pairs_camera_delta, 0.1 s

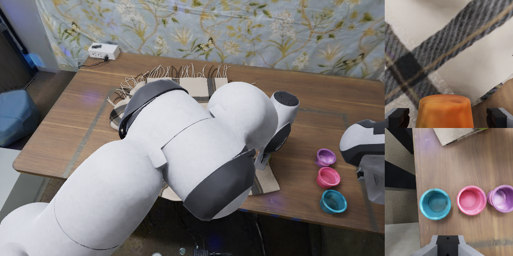R 480 135 697, 0 60 80, 25 -77 59, 0. L 258 90 896, 1 61 79, 42 -72 55, 77. Camera 807, 0 -60 -80

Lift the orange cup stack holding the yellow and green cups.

R: position x=+0 y=+0 z=+0 | L: position x=-1 y=+2 z=-2 rotation rx=-0.2 ry=-0.2 rz=+0.2 grip=+1
